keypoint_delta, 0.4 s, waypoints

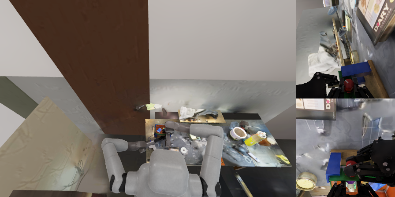R 169 1113 500, 2 97 22, -100 0 9, 19. L 165 1123 465, 90 15 41, -18 98 3, 19. Camera 1197, -1 76 65, 100 1 0

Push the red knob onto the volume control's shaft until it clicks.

R501502499480500501518500497 L503498501500482507494518508
